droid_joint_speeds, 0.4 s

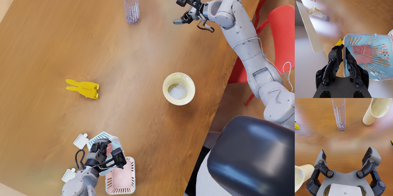R joints -66 -57 111 -85 -54 -29 61, 539 -484 223, 78 13 -61, 17 -99 0, 121. L joints -4 -26 15 -97 95 -25 29, 450 164 254, 24 -74 -63, -59 40 -70, 2. Camera 288 103 1368, 11 -16 -98, -81 -59 0

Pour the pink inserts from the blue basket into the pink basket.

[0.00, 0.00, 0.00, 0.00, 0.00, 0.00, 0.00, 0.00, 0.03, 0.06, 0.03, 0.02, 0.21, 0.23, 0.09, 1.00]
